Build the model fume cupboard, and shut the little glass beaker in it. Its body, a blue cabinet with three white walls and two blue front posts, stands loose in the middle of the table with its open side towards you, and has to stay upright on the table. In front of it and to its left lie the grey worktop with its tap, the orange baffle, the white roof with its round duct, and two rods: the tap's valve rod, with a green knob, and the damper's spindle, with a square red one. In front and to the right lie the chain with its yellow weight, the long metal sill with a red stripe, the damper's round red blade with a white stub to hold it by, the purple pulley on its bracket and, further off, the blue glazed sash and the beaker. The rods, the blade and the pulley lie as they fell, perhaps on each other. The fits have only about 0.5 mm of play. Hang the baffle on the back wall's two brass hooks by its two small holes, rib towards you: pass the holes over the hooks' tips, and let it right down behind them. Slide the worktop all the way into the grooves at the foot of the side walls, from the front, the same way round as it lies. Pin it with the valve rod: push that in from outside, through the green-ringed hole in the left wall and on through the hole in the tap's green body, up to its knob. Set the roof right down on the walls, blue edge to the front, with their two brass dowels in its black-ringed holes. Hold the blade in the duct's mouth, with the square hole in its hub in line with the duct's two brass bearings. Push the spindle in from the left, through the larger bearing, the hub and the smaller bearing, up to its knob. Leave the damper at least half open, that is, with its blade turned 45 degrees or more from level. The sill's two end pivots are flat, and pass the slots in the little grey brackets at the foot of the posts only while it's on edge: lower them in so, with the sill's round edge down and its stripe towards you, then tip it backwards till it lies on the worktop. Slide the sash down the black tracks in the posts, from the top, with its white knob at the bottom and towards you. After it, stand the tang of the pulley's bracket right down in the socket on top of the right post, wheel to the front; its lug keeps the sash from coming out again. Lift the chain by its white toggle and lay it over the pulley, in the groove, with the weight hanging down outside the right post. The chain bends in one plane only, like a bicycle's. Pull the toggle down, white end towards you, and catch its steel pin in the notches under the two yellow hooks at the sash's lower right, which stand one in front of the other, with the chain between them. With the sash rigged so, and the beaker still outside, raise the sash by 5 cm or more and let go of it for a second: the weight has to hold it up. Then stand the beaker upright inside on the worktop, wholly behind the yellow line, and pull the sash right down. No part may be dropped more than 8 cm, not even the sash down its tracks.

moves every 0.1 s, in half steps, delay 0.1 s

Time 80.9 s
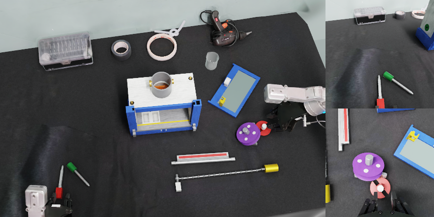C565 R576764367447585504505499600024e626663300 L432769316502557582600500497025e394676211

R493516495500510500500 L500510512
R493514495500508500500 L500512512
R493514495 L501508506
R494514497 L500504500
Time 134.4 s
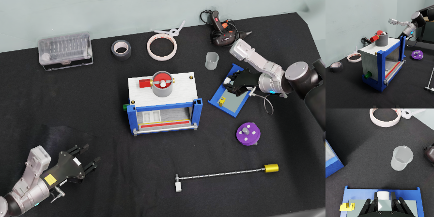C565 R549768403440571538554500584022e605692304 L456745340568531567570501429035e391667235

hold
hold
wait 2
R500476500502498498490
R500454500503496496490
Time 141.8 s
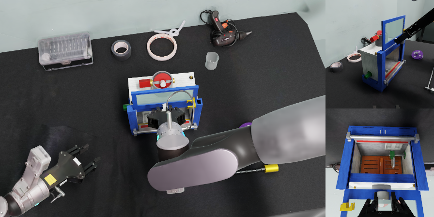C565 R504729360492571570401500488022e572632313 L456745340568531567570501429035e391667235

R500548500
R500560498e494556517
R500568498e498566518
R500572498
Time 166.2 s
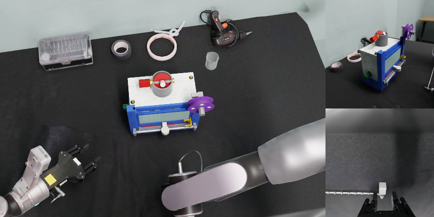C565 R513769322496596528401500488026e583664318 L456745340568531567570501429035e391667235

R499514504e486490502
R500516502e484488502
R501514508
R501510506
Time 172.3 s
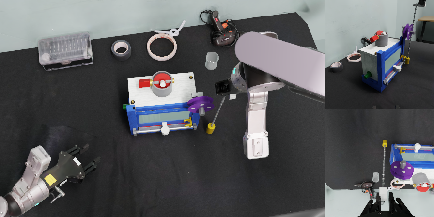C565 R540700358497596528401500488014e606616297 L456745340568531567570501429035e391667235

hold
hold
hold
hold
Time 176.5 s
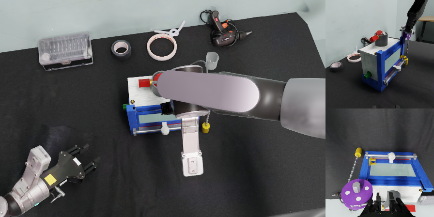C565 R512722355497596528401500488014e580623309 L456745340568531567570501429036e391667235

R496572497
R501570496e497546522
R507562495e505546521
R508554497
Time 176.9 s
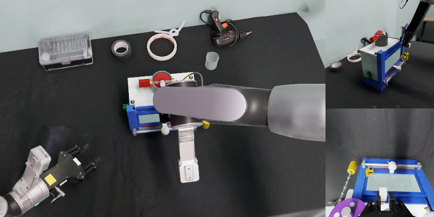C565 R511733356497596528401500488014e578629312 L456745340568531567570501429036e391667235

R508546497
R506532497
R506526497
R508524499e511524508
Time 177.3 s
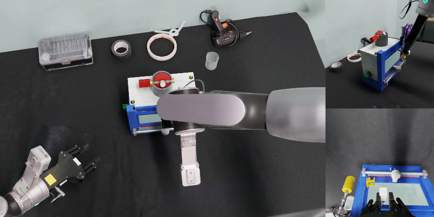C565 R513741355497596528401500488014e579635314 L456745340568531567570501429036e391667235

R508524499e513526508
R506520497
R504516499
R504516499
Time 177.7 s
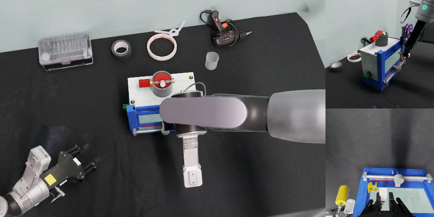C565 R514745356497596528401500488014e580638315 L456745340568531567570501429036e391667235

R506518499
R506514499
R504508499
R502504498
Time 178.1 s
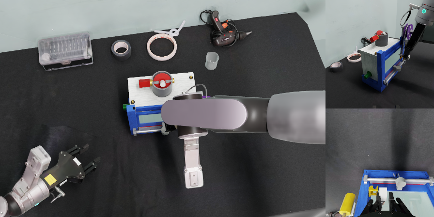C565 R515747356497596528401500488014e580640315 L456745340568531567570501429036e391667235

R500504498
R500504498
hold
hold
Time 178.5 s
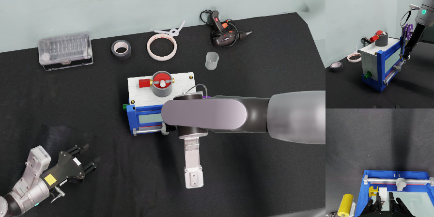C565 R515748356497596528401500488014e580640316 L456745340568531567570501429036e391667235

hold
hold
hold
hold
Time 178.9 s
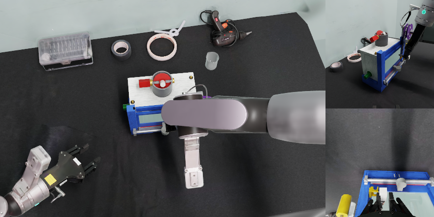C565 R515748356497596528401500488014e580640316 L456745340568531567570501429036e391667235

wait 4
R500516500
R500530500
R502538498
R502534500
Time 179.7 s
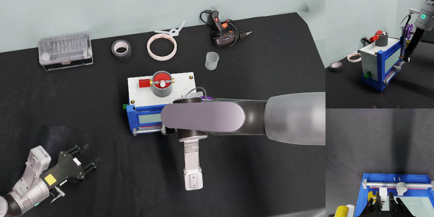C565 R515752355496596528401500488014e580642316 L456745340568531567570501429036e391667235

R506524501e509528505
R510516503e516524504
R514508502
R516502502
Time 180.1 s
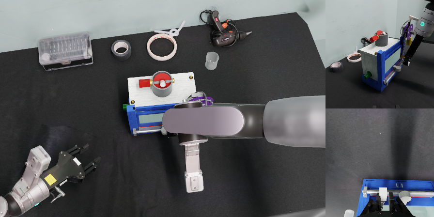C565 R516756355497596528401500488014e581646317 L456745340568531567570501429036e391667235

R516498504
R516496504
R510490503
R506486503
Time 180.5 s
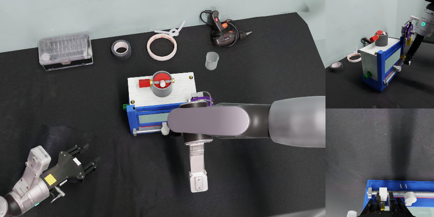C565 R519756356497596527401500488014e583646317 L456745340568531567570501429036e391667235

R502486502e512502500
R502486502e512502500
R500492502
R502494502
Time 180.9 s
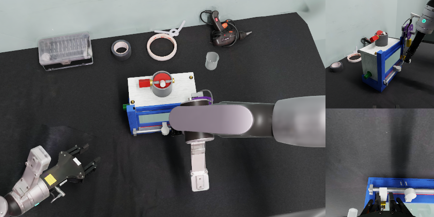C565 R519754356497596528401500488014e584646317 L456745340568531567570501429036e391667235

R502496502
R502496502
R500496502
R500496502
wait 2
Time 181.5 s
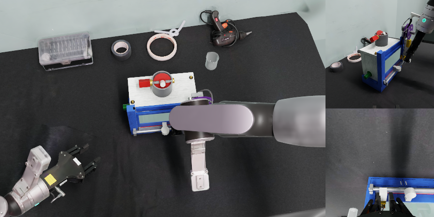C565 R519754356497596527401500488014e584646317 L456745340568531567570501429036e391667235

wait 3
R500500502502500500514
R500500502502500500510
R500500500500500500508
hold
hold
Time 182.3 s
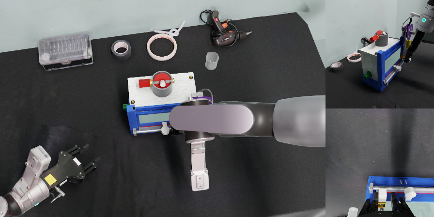C565 R519754356497596528401500488023e585646317 L456745340568531567570501429036e391667235

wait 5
R503494480 L526502503500498500500
R505488460 L552504507500494500500
R505488446 L576508504498494498500
R505490444 L580510503498494498500
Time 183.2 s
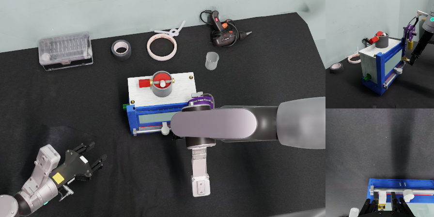C565 R519753352497596528401500489023e586644316 L460745341566531569572501431036e391668237

R505490444 L580510503498494500500
R506492452497504506534 L580510503498494500500
R505492460496510514534 L580510503498494500500
R505494464496514516523 L583510501498494500500
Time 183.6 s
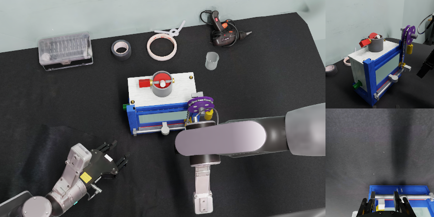C565 R521751341495596527400497491042e590642315 L476747344560532573577501436036e393673245

R501496476496516518505 L582510505498492500500
R500498486495516520500 L582510509498488500500e530546548
R503500490496518518500 L581510511496488499500e536550547
R503502490495522522500 L571512516494480499500
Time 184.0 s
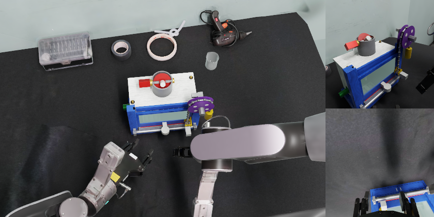C565 R521749338485595526401484503056e599644313 L491750346553533578582501443036e399680255

R503502490492524527500e561532484 L559512524494470501500
R507502491492526527500e565536479 L550516531496476501500
R509502493492526527500 L543518538498486500500
R509502493492526527500 L516514528498492502500
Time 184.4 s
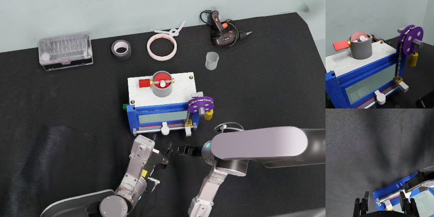C565 R521749337472592527408467520056e610649310 L501753352539536585591500458036e408689266

R511502495492526527500 L509504509
R513502496492526527500
R514504498492528527500
R516504502492528527500
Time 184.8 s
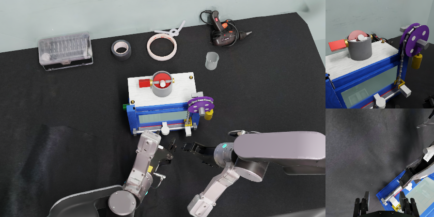C565 R523749337459587529422451538056e620655304 L502754354537537585592500460036e411691268

R518504502490526527500
R521504507490526527500
R523506509492526527500
R525506511492528527500
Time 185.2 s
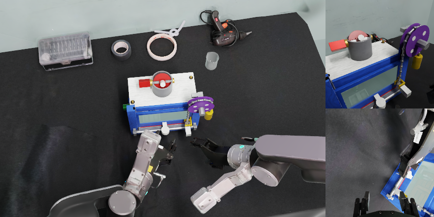C565 R526749339449579534442439554056e629660297 L502754354537537585592500460036e411691268

R526508514490528527500
R526508518491526525500
R529508524493528525500
R531508528493528525500
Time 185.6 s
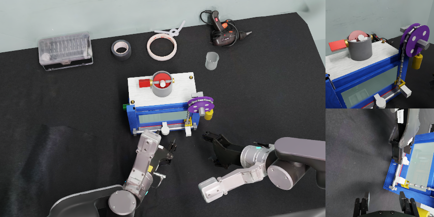C565 R530750342442571539463434565056e635663290 L502754354537537585592500460036e411691268

R534512531491528525500
R533512539493528525500
R535514541493528525500
R532516545491528525500
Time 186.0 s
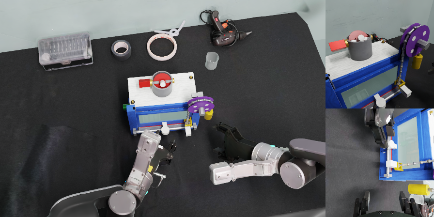C565 R535750349438562548490433573056e638666286 L502754354537537585592500460036e411691268

R532516549491528525500
R527514552493526523500
R525516554493526523500
R521516555493528525500e489534505
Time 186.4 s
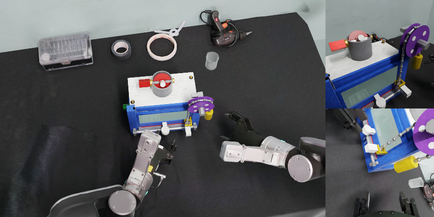C565 R542753361438552559521439576056e638670285 L502754354537537585592500460036e411691268

R519518557493528525500e487536506
R515520556491528525500
R510520560491526525500
R504518559493526525500
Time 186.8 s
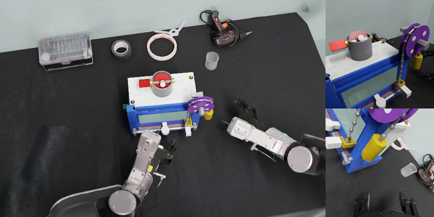C565 R546755372442546567544448573056e636676287 L502754354537537585592500460036e411691268

R504518559493528523500
R498518558493528525500
R494516560493526525500
R491518555493526525500
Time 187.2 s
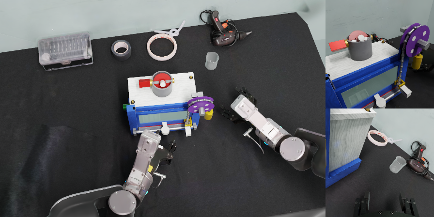C565 R548758386450539577569464563056e629683291 L502754354537537585592500460036e411691268

R491518555493528525500
R485518554491526525500
R483516554491526525500
R486508532496516516500e469532504
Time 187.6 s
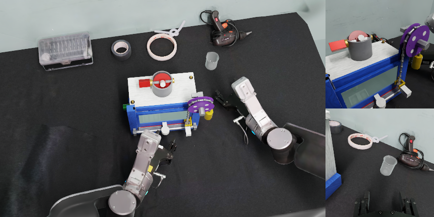C565 R547761398459536584585481549056e621691295 L502754354537537585592500460036e411691268

R487510524496514514500e471532502
R490514529494518515500
R486512530496516516500
R488506517499508510500
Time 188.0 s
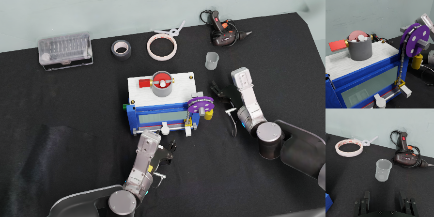C565 R545763404466534588592492539056e614696296 L502754354537537585592500460036e411691268

R492506513497504506500
R492506515497504504500
R490506515499504504500
R490504513499504504500
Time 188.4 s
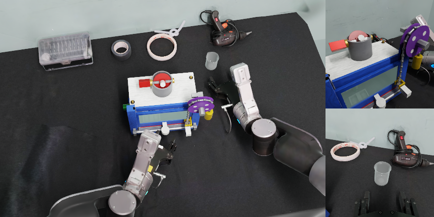C565 R544764408468534588594496535056e610699297 L502754354537537585592500460036e411691268

R492504513
R492506513497502504500
R492504513499504504500
R493500507
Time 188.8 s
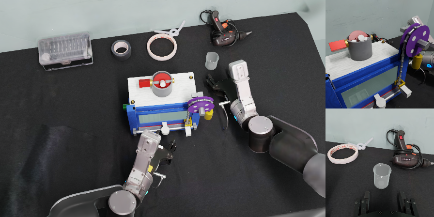C565 R543765410470534589595499532056e607700298 L502754354537537585592500460036e411691268

R494500501
hold
hold
R492508517 L504506515
R486514532 L509510525
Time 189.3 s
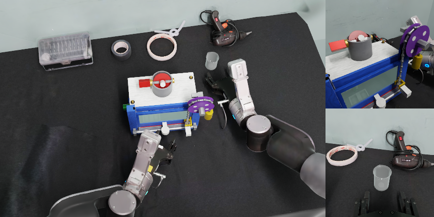C565 R542766412470534589595499532056e605700299 L502754354537538585592500460036e411691269

R486510530 L511506522
R489504525 L510504515
R491506523 L508506513
R491504521 L505506511
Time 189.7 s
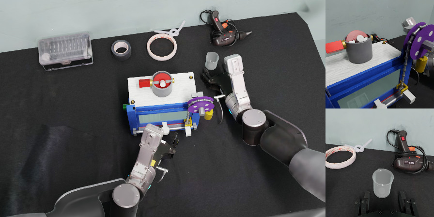C565 R541768417470534589595499532056e598702301 L504756358537537585592501460036e414692271

R492504517 L505504509
R494502511 L503502504
R494502511 L504500501
R494502513
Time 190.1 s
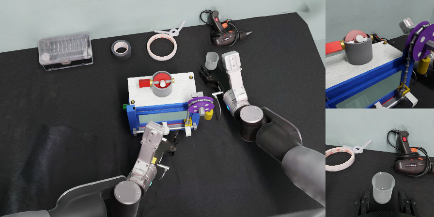C565 R540769420471534589595499532056e593702302 L504756360537537585592501460036e415692272

R492500513
R492500511
R495500507500500502474 L502500500500500500473
R497498504500500502474 L502500500500500500473
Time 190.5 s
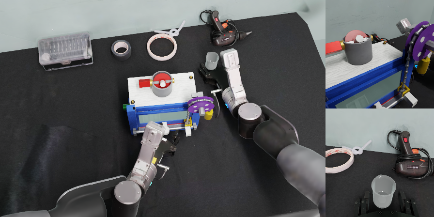C565 R539770422470534589595499532052e589703302 L505756360537537585592501460032e415692272

R498498502500500500482 L500500500500500500481
R498498502500500500495 L500502500500500500487
R498498500500498500495 L500502500500500500487
R498498500500498500495 L500500500500500500487
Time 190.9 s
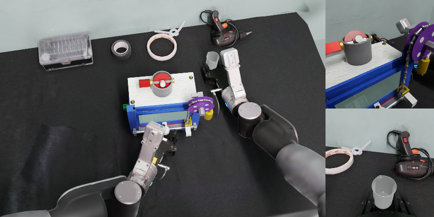C565 R539770422470534589595500532035e589703302 L505756360537537585592501460023e415692272

R500500500500500500505
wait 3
R501480494 L500484500
R502460488 L500468500
R509460465504498501500 L500456500
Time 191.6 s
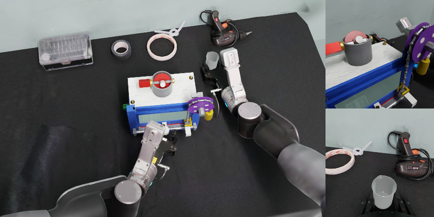C565 R538769422471535589595500531035e590702302 L505756360537538585592501460023e415692272

R514476441 L500454500
R517494436502500500500 L500462500
R515496433 L502464502
R514496429504500501500 L500466502
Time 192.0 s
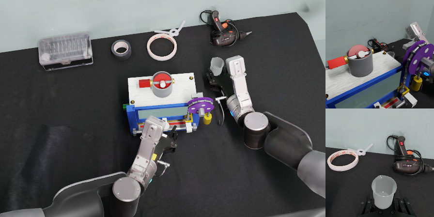C565 R541763411471532590595499531035e606700299 L505748360537538585592500460022e413689272

R516500425 L500464502
R516502423 L500470502
R516498423500500502500e550502460 L500476502
R514496425502502502500e544504459 L500478502
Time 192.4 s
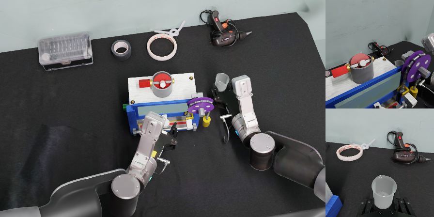C565 R544762399471531591595499531035e615699294 L505743360537538585592500460022e412687272

R514498425 L500484502502500500514
R510496423500502502500 L500492502502500500510
R508496422498502502500 L500496502500500500508
R500496423497504504500 L492492487
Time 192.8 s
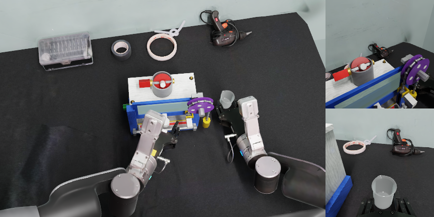C565 R547761383473529592596499529035e623699286 L505740360537537585592501460031e411686271

R496492425497504504500 L485486474
R492494422498504502500 L480484467
R484492427498506502500 L462490467500504500500e464490455
R471492430496506503500 L446494465498506502500e452482439
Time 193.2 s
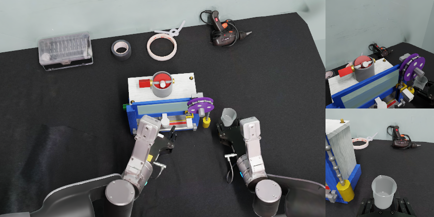C565 R546759368476530592597501525035e627699282 L502738355538537585591500459031e407684267

R463490430496504503500 L432500465
R452492439496504501500e482532485 L436498465498504500500
R442494448496504499500e470542486 L434500465498506500500
R438490453496504501500 L428500468498504502500
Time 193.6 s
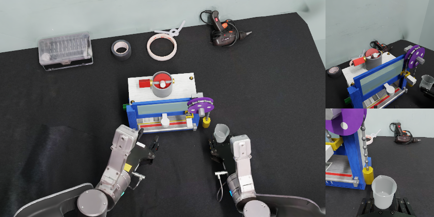C565 R539757356480532593598501521035e625703280 L490737348541538583590500455031e398679255

R460494470 L454498482
R455492476 L462498483500502502500
R445494474500504498500e454546484 L462496479498504502500
R427492470e441558476 L449500477498502502500
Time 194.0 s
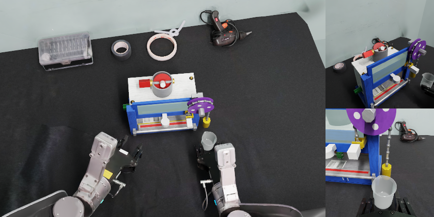C565 R530755350482533593598501519035e618709279 L481737343543540581588500453031e394674245

R432498477496504501500 L469498488
R441498486 L489500494
R446494493500502500500e451538475
R458494496e458536464
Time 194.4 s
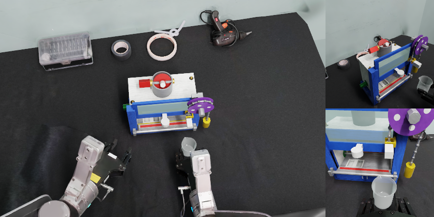C565 R519755346484534593599501517035e608717277 L476737341543540581588500452031e392671239

R475504493
R487504506
R492502517
R495500520e488516472
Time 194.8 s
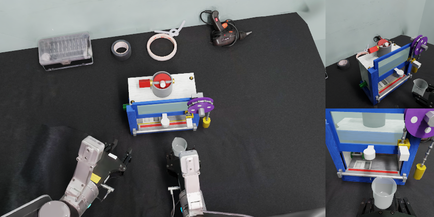C565 R512754346484534593599501516035e602722273 L476737341544540580588500452031e392671239

R494498517e487520464
R498506512
R498504514
R496502514
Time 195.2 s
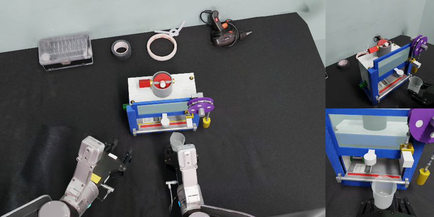C565 R511754350484534593599500516035e600724269 L476737341544540580588500452031e392671239

R496500512e487510480
R497498506e489510476
R502504498
hold
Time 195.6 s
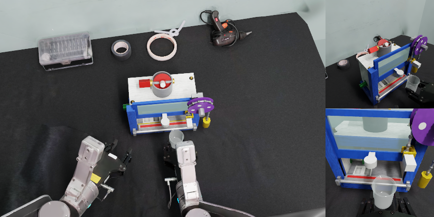C565 R511754352484534593599501516035e598725267 L476737341544540580588500452031e392671239

hold
hold
R497500524
R492502547
R491500569500504500500
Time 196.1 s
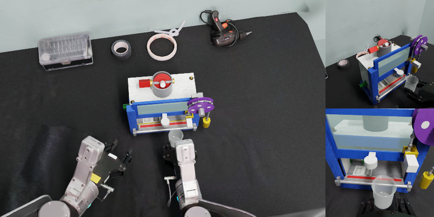C565 R510755353484534593599501517035e598725267 L476737341544540580588500452031e392671239

R488500573e461502519
R491498549e473504506
R497500540
R494500542
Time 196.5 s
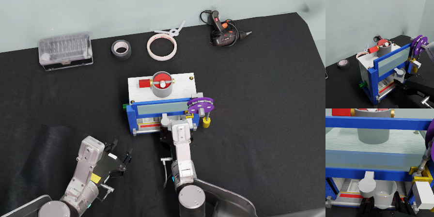C565 R508755365486534593599501515035e592726271 L476737341544540580588500452031e392671239

R497496534
R498498528
R496504528
R496500530
